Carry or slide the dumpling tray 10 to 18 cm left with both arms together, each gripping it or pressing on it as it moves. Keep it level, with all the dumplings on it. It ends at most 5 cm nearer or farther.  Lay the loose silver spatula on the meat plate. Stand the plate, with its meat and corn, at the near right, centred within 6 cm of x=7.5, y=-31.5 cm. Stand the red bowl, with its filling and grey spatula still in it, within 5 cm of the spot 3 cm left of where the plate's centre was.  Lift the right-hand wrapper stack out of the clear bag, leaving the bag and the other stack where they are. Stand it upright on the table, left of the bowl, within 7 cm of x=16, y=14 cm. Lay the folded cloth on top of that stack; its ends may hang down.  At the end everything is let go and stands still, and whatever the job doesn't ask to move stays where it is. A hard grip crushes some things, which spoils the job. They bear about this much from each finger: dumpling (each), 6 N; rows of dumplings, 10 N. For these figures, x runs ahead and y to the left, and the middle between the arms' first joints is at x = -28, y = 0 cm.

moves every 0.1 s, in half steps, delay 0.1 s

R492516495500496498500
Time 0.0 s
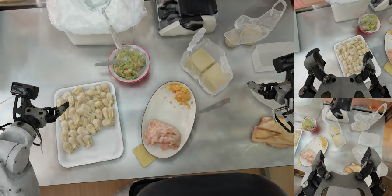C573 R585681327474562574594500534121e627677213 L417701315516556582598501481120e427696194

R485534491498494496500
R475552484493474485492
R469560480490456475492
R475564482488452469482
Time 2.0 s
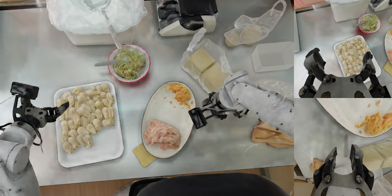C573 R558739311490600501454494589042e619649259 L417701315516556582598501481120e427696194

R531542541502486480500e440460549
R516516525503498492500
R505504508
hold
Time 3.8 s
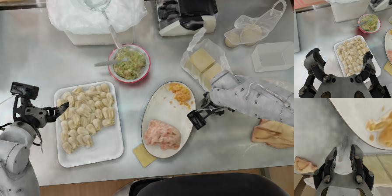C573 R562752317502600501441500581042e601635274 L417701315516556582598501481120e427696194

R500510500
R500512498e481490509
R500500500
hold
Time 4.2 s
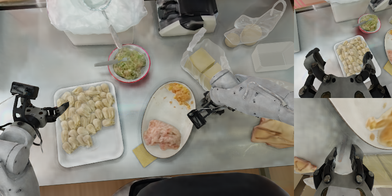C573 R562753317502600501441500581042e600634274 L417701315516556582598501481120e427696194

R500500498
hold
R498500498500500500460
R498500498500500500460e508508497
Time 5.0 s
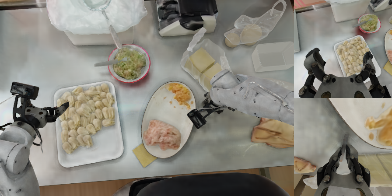C573 R562752318501600501441500581012e600634274 L417701315516556582598501481120e427696194

hold
hold
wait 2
R500484496
R500466494
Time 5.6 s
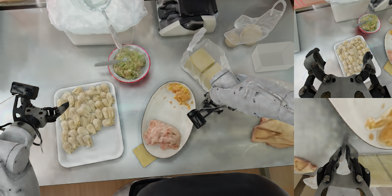C573 R562752317502600500441501581012e600633274 L417701315516556582598501481120e427696194

R490446499502516500490
R480436504502530500490e496450500
R453442506502542500490e475454508
R445452510504550498490
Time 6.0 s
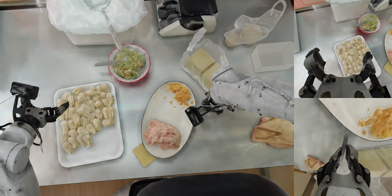C573 R559743315502600499455501589012e600628274 L417701315516556582598501481120e427696194

R427468504502556500490
R419478506502560500490
R413488507502560500490
R415498503500560500490
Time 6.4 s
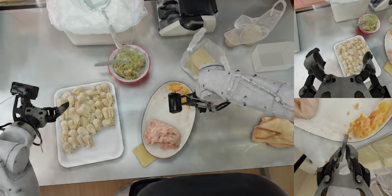C573 R544738316502600500496500600012e592625277 L417701315516556582598501481120e427696194

R415506503500562500490e453540514
R415510503500562500490e453548512
R416518499500558502490
R422522500500554502500
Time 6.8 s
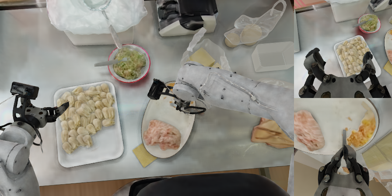C573 R527739316502600499541500591000e582632279 L417701315516556582598501481120e427696194

R438532499500534502500
R450540502500514502500
R500500500500500500500
R500500500500500500500
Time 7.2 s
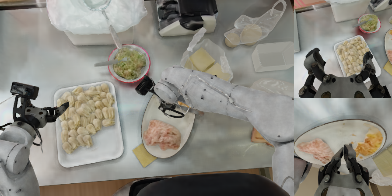C573 R517745315502600498558501581000e573639280 L417701315516556582598501481120e427696194

R497500508
R490506501
R498498504
R500498506
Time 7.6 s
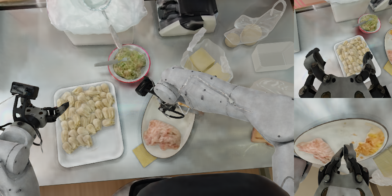C573 R517745315502600498558501581000e573639280 L417701315516556582598501481120e427696194

R500498506
R508482503502500500530
R516468499500500500530
R549456494500492500525
R575454490500484498508
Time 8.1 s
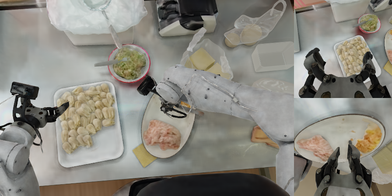C573 R519741315502600498557501582027e577636280 L417701315516556582598501481120e427696194

R600466484498474496505
R608478478498468494500
R600494480498476494500e580492476
R584502482498484496500e570504475
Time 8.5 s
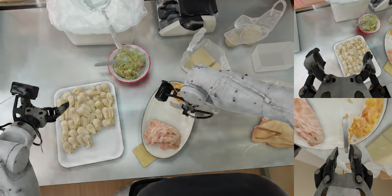C573 R539736311506600498542500591033e591629277 L417701315516556582598501481120e427696194

R551510484498494500500
R535510487
R515506493
R506502498
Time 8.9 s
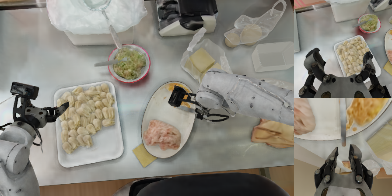C573 R549738309507600497538500593034e600629274 L417701315516556582598501481120e427696194

hold
hold
R500512500
R498526502
R500534500
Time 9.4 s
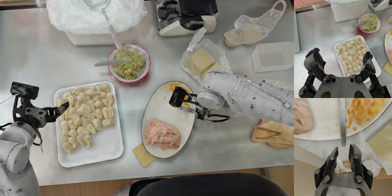C573 R549739309506600497538500593034e600630274 L417701315516556582598501481120e427696194

R500534500
R502520500500500500466
R502508498500500500466
R502502500500500500478
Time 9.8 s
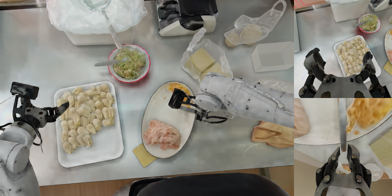C573 R549744309506600497538500593019e598633275 L417701315516556582598501481120e427696194

R502500500500500500483
R500500500500500500483
R500500500500500500483
R494490500
R488478501
R463480491503510508490
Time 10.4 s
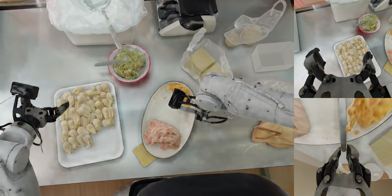C573 R549743308507600497538500593017e599633275 L417701315516556582598501481120e427696194

R439488483509520517490
R432500475509522519490
R436506473509520519490
R453514480505512512490e504530498
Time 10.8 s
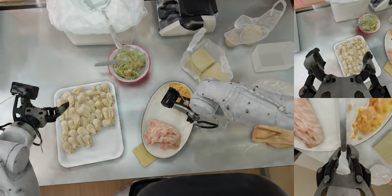C573 R538742306496600503550499587017e599633274 L417701315516556582598501481120e427696194

R471520488500504506490e494530502
R482522497
R486522503
R492512501500500500514
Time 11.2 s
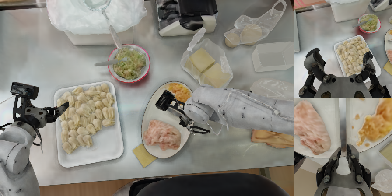C573 R532746304492600504553500585017e599638275 L417701315516556582598501481120e427696194

R496504500500500500514
R498500502500500500512
hold
hold
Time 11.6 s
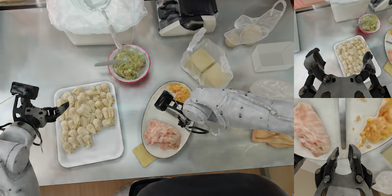C573 R532747304492600504553501585029e598639275 L417701315516556582598501481120e427696194

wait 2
R500484500 L497508490498500500500
R500466500 L494516477494500498500
R482454497500506502500 L485534455477498492474
R464452493500510506500 L479546438461496487474
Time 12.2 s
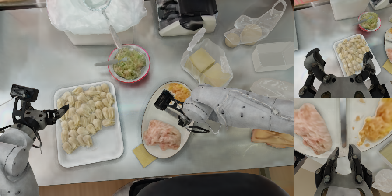C573 R531743304493600504554501584030e598637275 L417704312517559579598498481116e426695193

R421458478495526516490 L471550430453494484460
R390462469490540523490 L470554425451494484461e427466488
R371474460486546529483e476560502 L470556425449494484460e417456485
R369482458486548529488e472578498 L468566419445494486460
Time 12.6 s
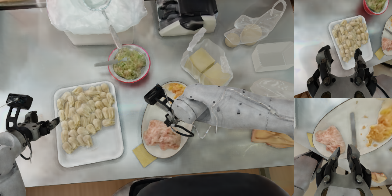C573 R511734300479598502574514566017e594642275 L411716295524582553597479489057e414689191

R365492453484548531483 L476564426447494484460
R365496455486548529489 L474566426447496484460e400414494
R385508463488538523500 L477564436459498489472e430434497
R400514464489526517500 L480562446468496496489
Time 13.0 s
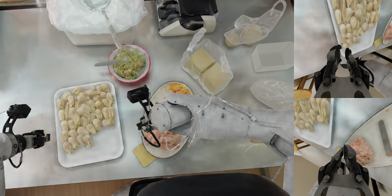C573 R484732293461592504586534537000e587656274 L407728282533591524594466502000e399678189

R437520479493514510500 L497546468484498497500
R463520485 L501530484e481476492
R486512497 L500516494e481474492
R494504498 L495510492
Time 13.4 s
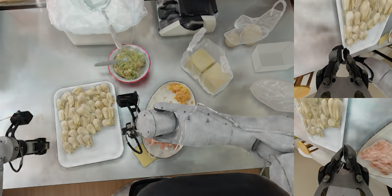C573 R476735290458591504587539531000e581663273 L407734278534592519593464505000e396674189

L500504498
hold
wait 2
R498520500 L502518498
R496540500500498498500 L506538496500498500500
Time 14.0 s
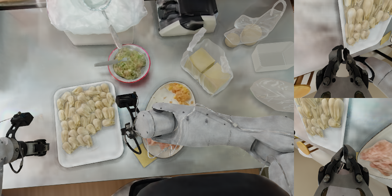C573 R475736290457590504587539531000e580665272 L407736278534592519593465505000e394673188

R496560498 L513558493e494492498
R492568497500496500500 L517568491498496498500e492490499
R486552495 L515554489
R483532493 L522534496
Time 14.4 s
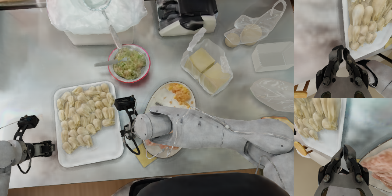C573 R473746290458591503586539533000e577668271 L409746277534592519593464507000e394672189

R478512494 L524512504
R480506494 L524504504e492490505
R488502497 L516500503e488486503
R492500495 L512498501
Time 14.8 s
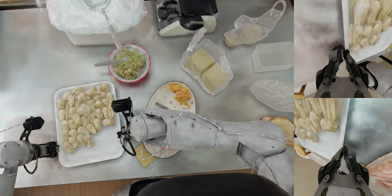C573 R470750290459591503587538532000e573669270 L412749277533593519593465508000e394672189

R492498493 L512498501
R492498493 L512498499
R492498493 L512498499
R494498494 L512498501
R494498494 L512498501
R492498493 L512498499
R479498492 L498498498
R463498491 L482498499
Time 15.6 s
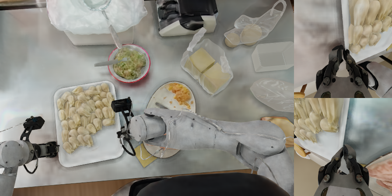C573 R470750290459591504587538532000e572669270 L411749277533593519593465508000e393671189

R441496487 L460498497
R429496484 L446498494
R421494482 L440500493e481474509
R421494484 L440500495e479474510
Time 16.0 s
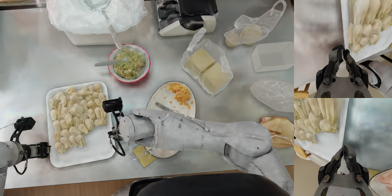C573 R459750289459591504587537532000e561670269 L400749277533592519593465508000e391669190

R421494484 L440502493
R423494484 L442502493
R423494482 L442500493
R423496482 L442500495
